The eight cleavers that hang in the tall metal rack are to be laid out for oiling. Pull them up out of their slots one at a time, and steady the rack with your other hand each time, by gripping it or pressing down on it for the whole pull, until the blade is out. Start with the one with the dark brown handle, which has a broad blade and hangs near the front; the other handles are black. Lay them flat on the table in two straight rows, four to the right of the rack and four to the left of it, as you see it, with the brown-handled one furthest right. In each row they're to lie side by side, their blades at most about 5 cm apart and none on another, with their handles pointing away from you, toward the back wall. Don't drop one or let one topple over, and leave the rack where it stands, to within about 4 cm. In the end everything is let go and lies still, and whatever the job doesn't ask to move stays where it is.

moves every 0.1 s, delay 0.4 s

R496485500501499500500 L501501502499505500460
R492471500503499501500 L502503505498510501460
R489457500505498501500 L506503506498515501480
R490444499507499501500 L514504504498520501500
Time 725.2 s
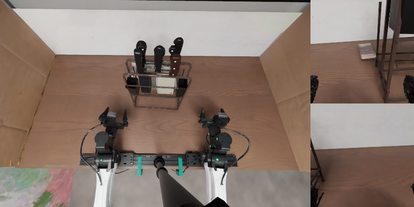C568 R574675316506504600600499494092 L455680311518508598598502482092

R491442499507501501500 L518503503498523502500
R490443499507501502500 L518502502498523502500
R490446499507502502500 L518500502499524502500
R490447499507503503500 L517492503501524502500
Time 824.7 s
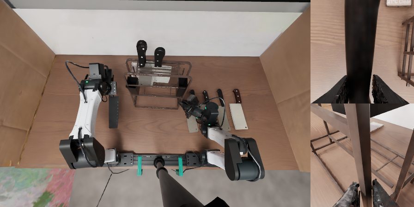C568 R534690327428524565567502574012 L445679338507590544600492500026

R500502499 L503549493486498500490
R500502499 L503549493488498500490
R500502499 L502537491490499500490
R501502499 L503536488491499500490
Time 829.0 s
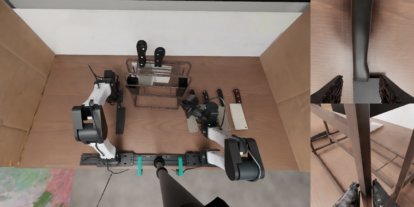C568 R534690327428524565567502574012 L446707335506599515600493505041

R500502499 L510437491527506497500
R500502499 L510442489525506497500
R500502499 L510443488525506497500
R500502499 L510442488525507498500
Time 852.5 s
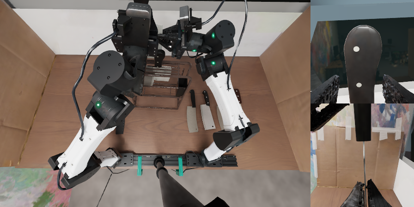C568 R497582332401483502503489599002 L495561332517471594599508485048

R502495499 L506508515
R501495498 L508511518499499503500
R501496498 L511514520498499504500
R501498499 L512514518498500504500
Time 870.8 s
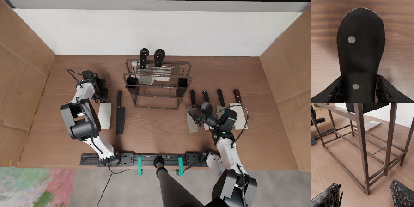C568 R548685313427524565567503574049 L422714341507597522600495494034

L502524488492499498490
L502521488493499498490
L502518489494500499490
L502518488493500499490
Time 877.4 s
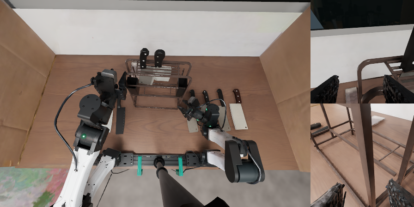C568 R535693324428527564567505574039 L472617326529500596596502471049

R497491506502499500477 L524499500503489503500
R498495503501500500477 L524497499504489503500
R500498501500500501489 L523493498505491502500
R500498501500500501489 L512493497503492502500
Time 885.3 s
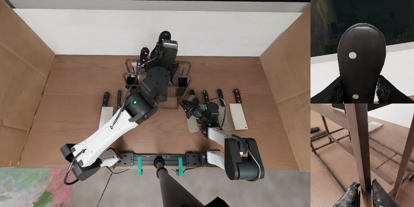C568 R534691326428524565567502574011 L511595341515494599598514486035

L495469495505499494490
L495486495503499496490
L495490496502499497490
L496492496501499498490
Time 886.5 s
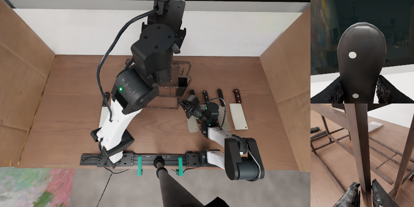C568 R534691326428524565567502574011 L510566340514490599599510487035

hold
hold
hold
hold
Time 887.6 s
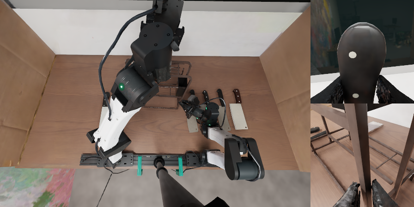C568 R534691326428524565567502574011 L507568343512491599599512489035

L460498497500505498490
L463500499500506498490
L463502496498506498490
L462502493498506498490
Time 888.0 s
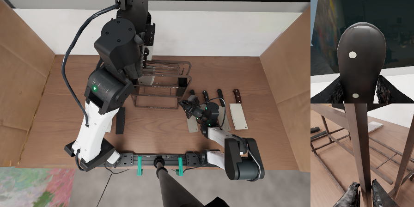C568 R534691326428524565567502574011 L489566343510490599599511492035

L463500490498506498490
L464500487497506498490
L465501485496507498490
L466497484497507497490
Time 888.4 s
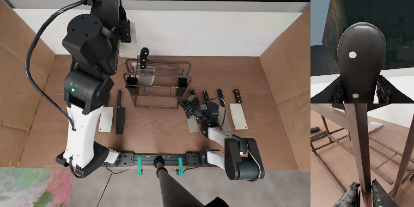C568 R534691326428524565567502574011 L474566346509491599599511492035

L469498482497507497490
L472505483496507497490
L475514488493507498490
L481524489491506498490
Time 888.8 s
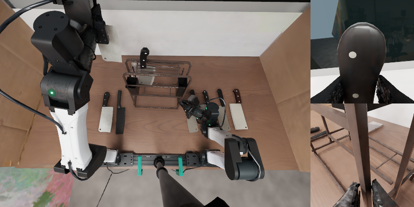C568 R534691326428524565567502574011 L458569346508498600599510492035

L486531490489506498490
L488535490489505498490
L489538491488504499490
L491540490488503500490
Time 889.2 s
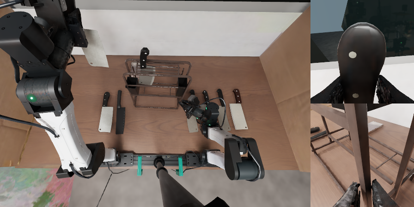C568 R534691326428524565567502574011 L445572343508503600599508492035

L493539490488503500490
L492540490488502500490
L491540490489502500490
L491540490489502500490
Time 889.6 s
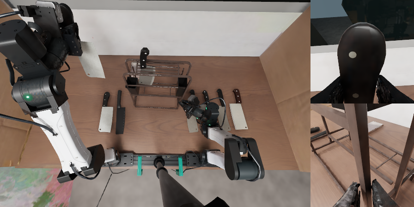C568 R534691326428524565567502574011 L439584343510517598599505489035

L491540490488502500490
L491540490488502501490
L491539491489502501490
L491541491488501500490
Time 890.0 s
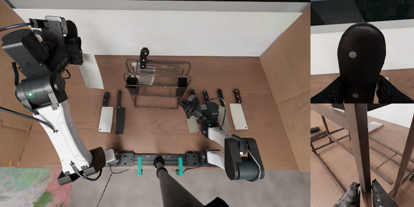C568 R534691326428524565567502574011 L434597343510530595599503488035

L491541491488501500490
L491541491488501500490
L490543492488501500490
L489545493487501499490
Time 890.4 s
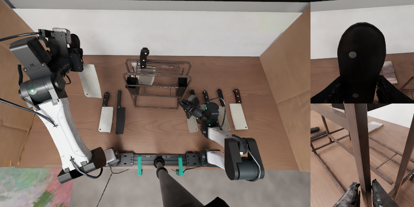C568 R534691326428524565567502574011 L430611343510543590599502488035

L488546494486501499490
L487548495486501499490
L486553497485500499490
L486553496484500498490
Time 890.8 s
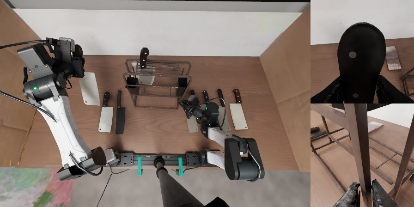C568 R534691326428524565567502574011 L426623342509554584599501488035

L485553496484499499490
L484553495484499499490
L485552494484499499490
L484552494484499499490
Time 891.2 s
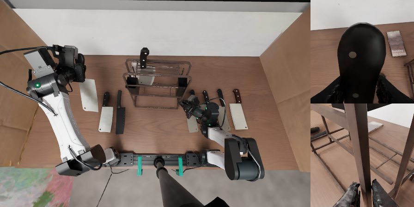C568 R534691326428524565567502574011 L422635341510564576599500487035

L485553493484499499490
L485552492484499498490
L485552492484499498490
L485552492484498498490
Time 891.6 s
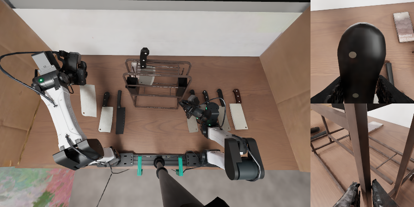C568 R534691326428524565567502574011 L418648342509574566599499488035

L486552491484498499490
L486553490484498499490
L485552490484498499490
L485550491484498499490
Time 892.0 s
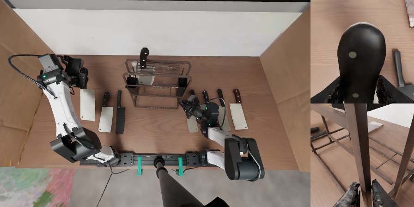C568 R534691326428524565567502574011 L413662343509583555599497489035

L485550491484498499490
L484550491484498499490
L484547491485498499490
L483545492486498500490
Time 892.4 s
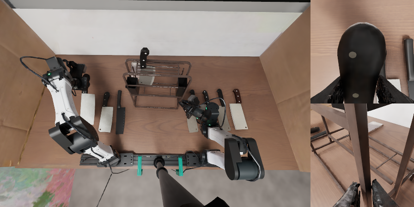C568 R534691326428524565567502574011 L409676343508590542599496490035

L482542493487498500490
L483535495489499501490
L484533496490499501490
L485534497491498501490
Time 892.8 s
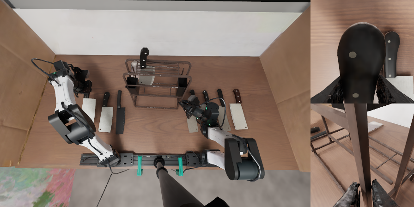C568 R534691326428524565567502574011 L405691342509596527599493491035

L488523496494498501490
L491523494495498501490
L492521494496498501490
L494525493495498500490
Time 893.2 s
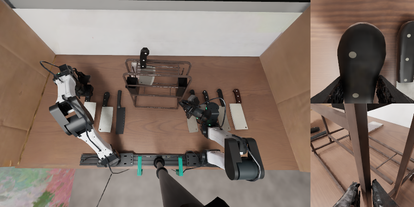C568 R534691326428524565567502574011 L402704342509598515599492492035

L497524488493498498490
L499523487494498498490
L499519488496498498490
L500519487496498498490
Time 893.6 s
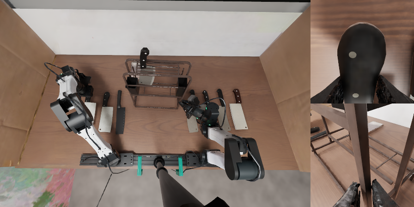C568 R534691326428524565567502574011 L399710344506599514600495492035

L502521484494498497490
L502522483494498497490
L502522483494498497490
L502520483494498497490
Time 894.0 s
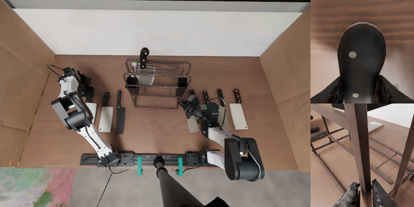C568 R534691326428524565567502574011 L398715345505599513600496493035

L502520483494498497490
L502517484494498497490
L502514483495498497490
L502512484495498497490
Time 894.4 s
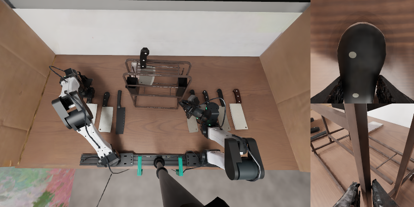C568 R534691326428524565567502574011 L398718345506599513600495493035

L502511484495498498490
L502510484495498498490
L502510484495498497490
L501507487496499498490
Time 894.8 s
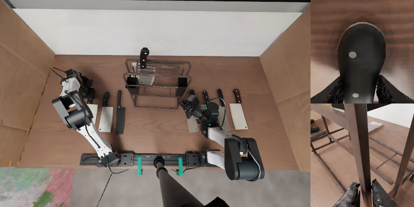C568 R534691326428524565567502574011 L398720344506599512600495493035

L500504492497499499490
L502503494
L502502497
L502502498
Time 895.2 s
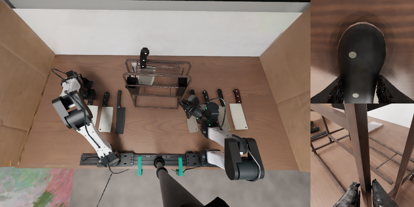C568 R534691326428524565567502574011 L398721342507599510600494493035

L502502498
L502502498
L501502498
L501502498
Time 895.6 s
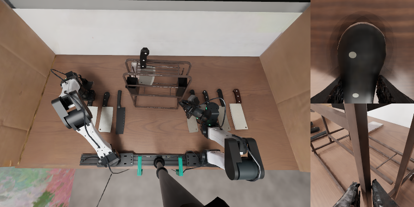C568 R534691326428524565567502574011 L398722341507599509600493494035

L501502499
L501502499
L501502499
L501502499
L501502499
L501502499
L501501499
L501501499500500499515
L500501500500500499515
L500500501500500499513
L498500502
L497500502
L497500502
L497500502
L497500502
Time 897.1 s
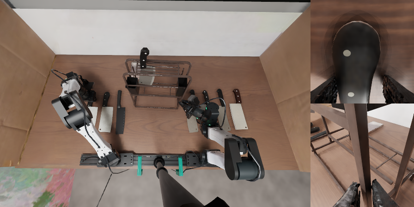C568 R534691326428524565567502574011 L399722340509599508599492494049

L497476502
L497453502
L499431507508500502500
L499415517518500505500
L498426518519500505500
L507424516525500503500
L519428509528501500500
L529425502531501499500
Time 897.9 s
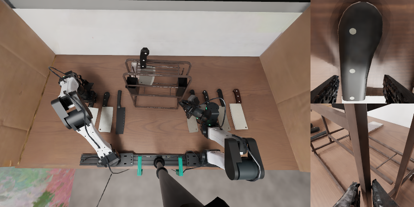C568 R534691326428524565567502574011 L401715335513599500599487495049

L533422501533502498500
L535424501533502497500
L537428499533502495500
L538430498532502495500
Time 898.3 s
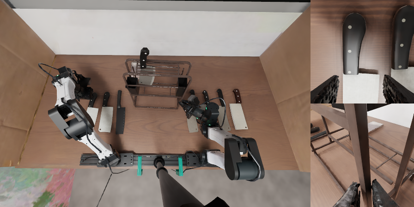C568 R534691326428524565567502574011 L405699335510598517599491493049

L539429497532502494500
L540428496532502494500
L543429495532503494500
L544429493531504494500
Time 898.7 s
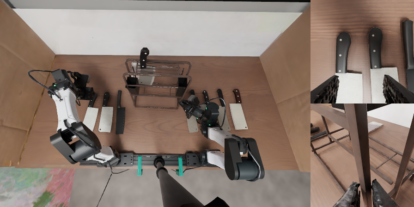C568 R534691326428524565567502574011 L414681333511589545599493489049

L544430491530504494500
L543431490530504494500
L543432489530504493500
L543433487529504493500
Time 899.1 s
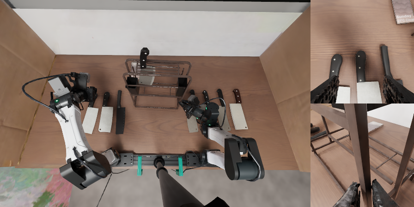C568 R534691326428524565567502574011 L424664330513571569599495487049

L542434485528504493500
L543436484527503493500
L543438483526501493500
L545444484525499494500
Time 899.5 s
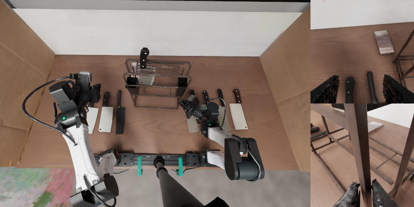C568 R534691326428524565567502574011 L436647329516547587598498483049

L545448486524496495500
L538459490519492496500
L527468493515488496500
L519473495514486497500
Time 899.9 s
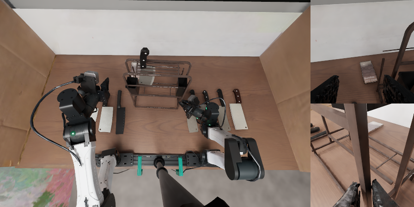C568 R534691326428524565567502574011 L452630327525520595597500475049

L518478497512486498500
L520482499510487499500
L519485499509487500500
L508487498507489500500
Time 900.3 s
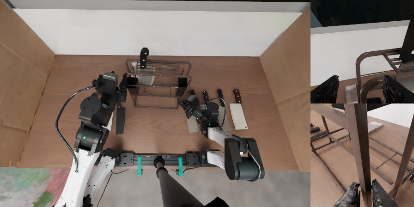C568 R534691326428524565567502574011 L472620325529501596595503471049

L504488497506490501500
L504485496506492500500
L509485496506494499500
L508486496505496499500
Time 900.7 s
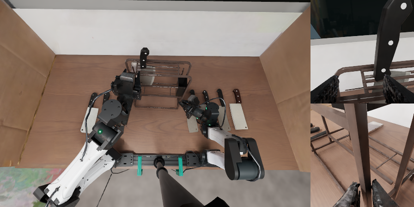C568 R534691326428524565567502574011 L484617326524492597597506477049

L505485496505496499500
L503484495505497498500
L503483495505498498500
L503483494505499498500
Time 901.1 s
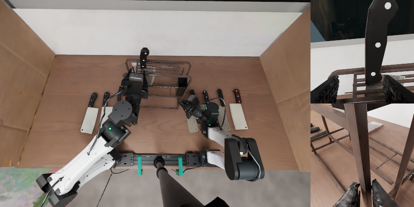C568 R534691326428524565567502574011 L488617327517489598598508484049

L503482494505499498500
L504482494505499497500
L501483495505500497500
L498482495504500497500
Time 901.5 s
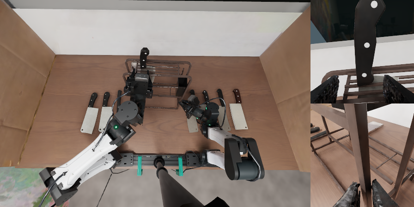C568 R534691326428524565567502574011 L491618328515488598599510487049

L496482494504500496500
L496481494504501496500
L497481494504501496500
L497481494504501496500
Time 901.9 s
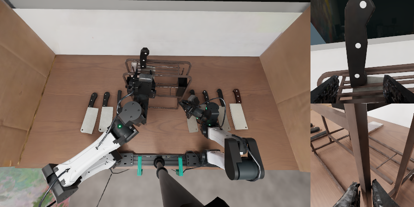C568 R534691326428524565567502574011 L494618328514487598599511488049

L497482494504501496500
L497482494504501496500
L496484495504501497500
L496488496503500497500
L498493498
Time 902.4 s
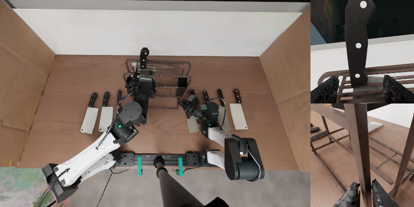C568 R534691326428524565567502574011 L494618328513487598599511488049

hold
hold
hold
hold
